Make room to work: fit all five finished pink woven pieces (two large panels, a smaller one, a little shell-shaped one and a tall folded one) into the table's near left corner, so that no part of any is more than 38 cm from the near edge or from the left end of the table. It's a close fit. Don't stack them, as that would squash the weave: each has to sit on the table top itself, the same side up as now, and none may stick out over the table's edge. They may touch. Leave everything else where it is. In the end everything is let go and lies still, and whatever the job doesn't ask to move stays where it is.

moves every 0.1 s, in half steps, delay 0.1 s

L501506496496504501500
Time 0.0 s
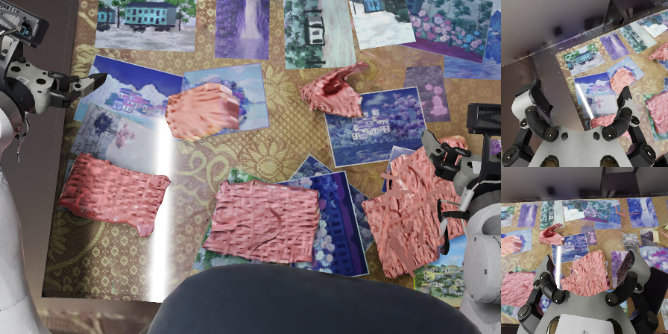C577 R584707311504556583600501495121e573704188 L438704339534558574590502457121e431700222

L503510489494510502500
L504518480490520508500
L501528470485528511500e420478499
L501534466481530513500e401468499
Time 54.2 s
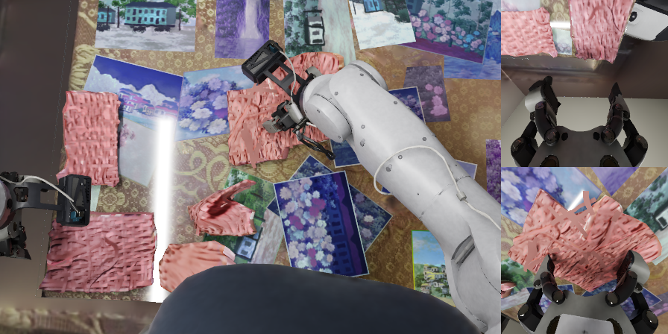C577 R519755336473592529571499570120e577669256 L421721277500600499503499400093e373626225

R421512478498506501500
R426512474496506499500
R425512466496504499500
R434512465497506499500
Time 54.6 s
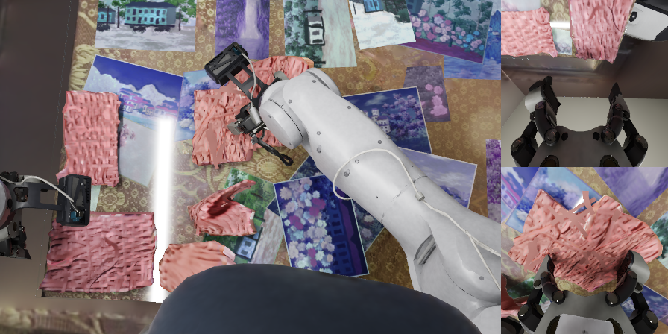C577 R505755334474592531575499566120e568670257 L421721277500600499503499400093e373626225

R455512471
R463512470
R468512473496502499500
R468512473
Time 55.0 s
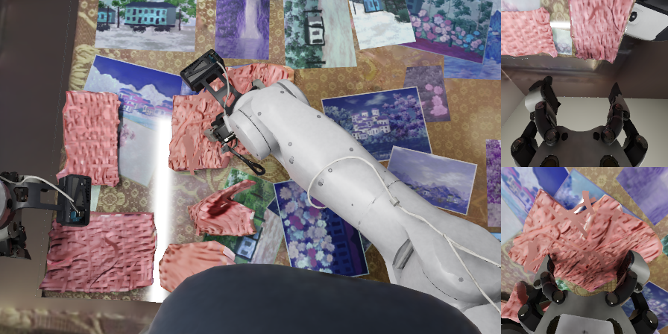C577 R496755331475592532577499563120e562671256 L421721277500600499503499400093e373626225

R473512475
R485512480497502499500e492514490
R489512480e494514489
R487512481
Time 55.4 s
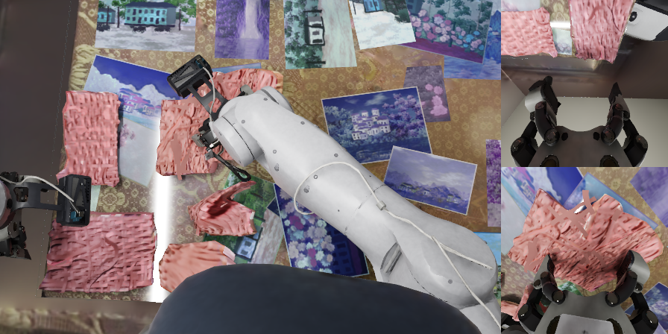C577 R491755329476592532578499562120e559672255 L421721277500600499503499400093e373626225

R487512481
R487512481
R490512482
R490512482497502499500
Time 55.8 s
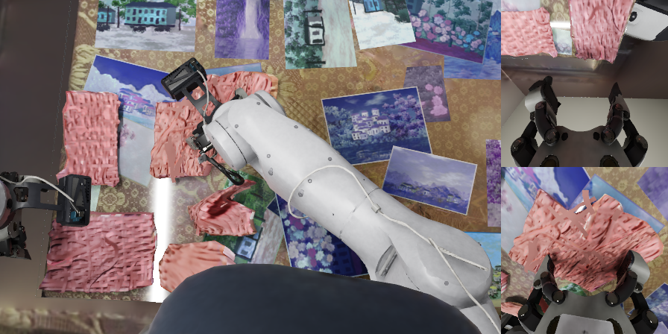C577 R489755328476592532578499562120e558673255 L421721277500600499503499400093e373626225

R497512484
R499512485
R503512489
R503512491
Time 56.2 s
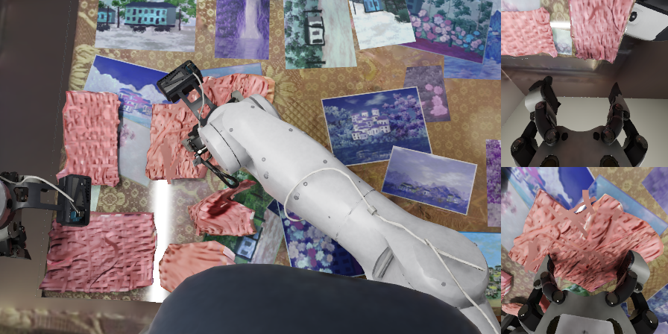C577 R487755327476592532579499561120e557673254 L421721277500600499503499400093e373626225

R503512491
R503512491
R503512491
R503512491
R497512484
R493512479
R479510467
R472512461
R475512464
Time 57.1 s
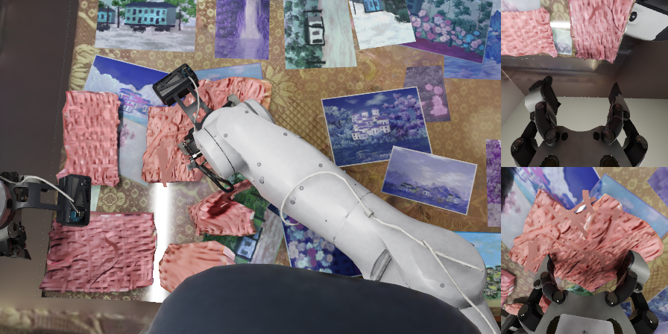C577 R485755324477592533580499561120e557674254 L421721277500600499503499400093e373626225

R483512468496500499500
R486512469
R484512470
R487512473
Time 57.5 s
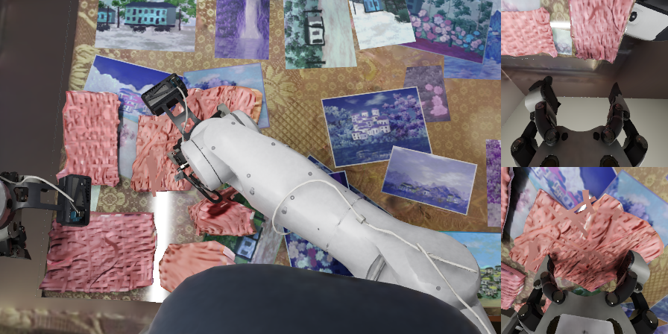C577 R481755320477592532580499560120e556675253 L421721277500600499503499400093e373626225

R490512476
R493512479
R495512478
R495512478
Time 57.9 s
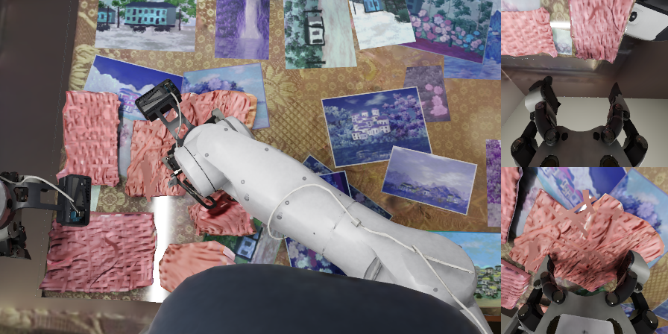C577 R479755318476592532580499560120e555675253 L421721277500600499503499400093e373626225

R494512477497500499500
R498512482
R499512485
R503512489
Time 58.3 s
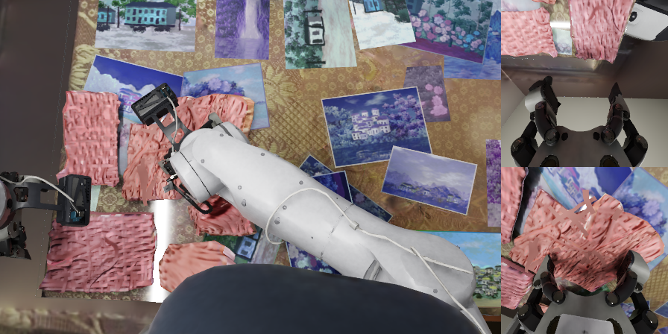C577 R477755317476592533580499560120e555676252 L421721277500600499503499400093e373626225

R503512489
R503512489
R503512489
R503512489
R503512489
R503494489
R503478489
R503438497
R503404501
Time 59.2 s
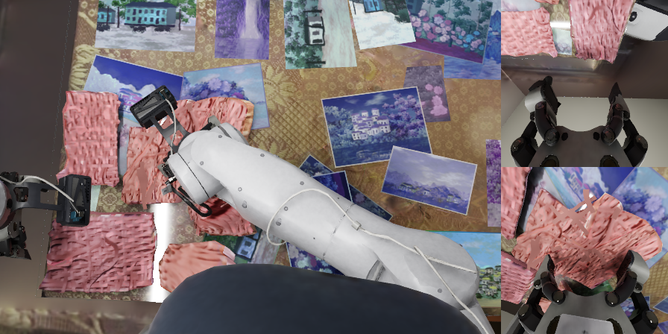C577 R478752315478593531580500560120e556675253 L421721277500600499503499400093e373626225

R500384506
R499382504
R500402506
R499422504e511476513
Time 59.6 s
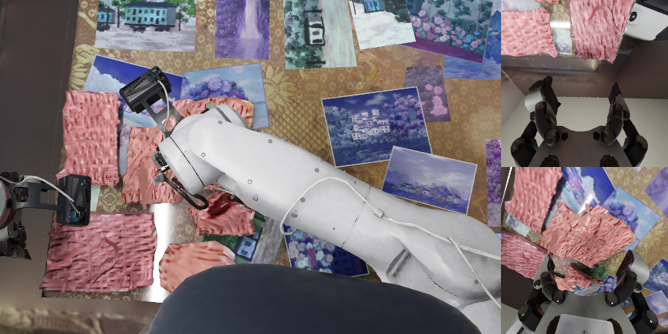C577 R478731315477592531580500560120e561668258 L421721277500600499503499400093e373626225

R501460502e506490504
R499486503
hold
hold
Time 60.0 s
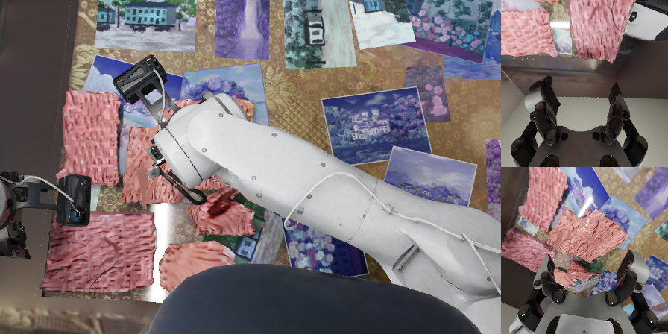C577 R478723315477592531580500560120e562666259 L421721277500600499503499400093e373626225

hold
hold
hold
hold
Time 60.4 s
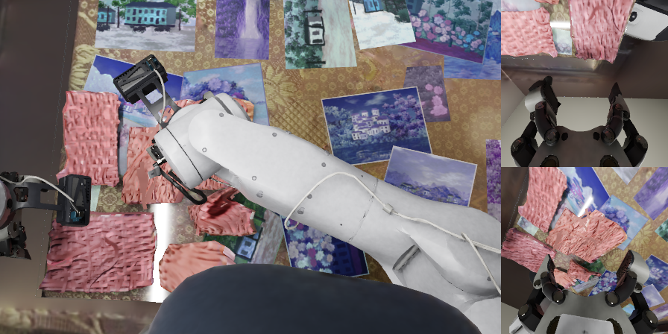C577 R478723315477592531580500560120e562666259 L421721277500600499503499400093e373626225

hold
hold
hold
hold
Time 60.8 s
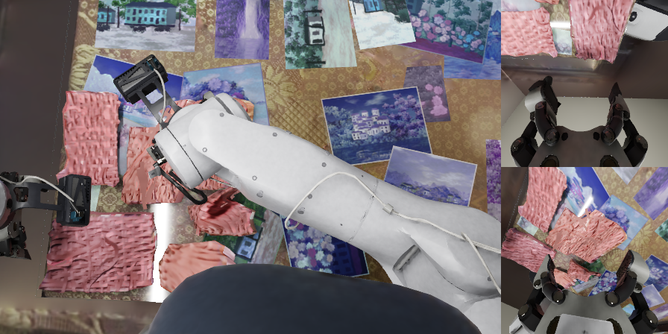C577 R478723315477592531580500560120e562666259 L421721277500600499503499400093e373626225

hold
hold
hold
hold
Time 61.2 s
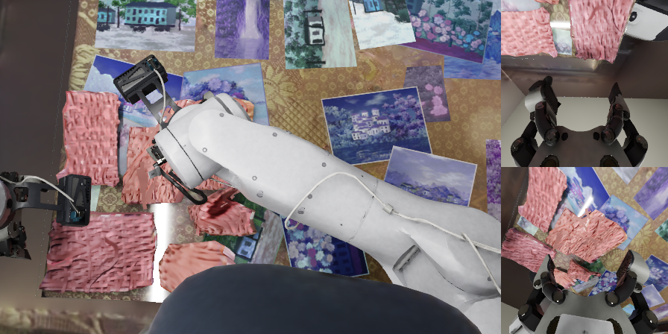C577 R478723315477592531580500560120e562666259 L421721277500600499503499400093e373626225

done
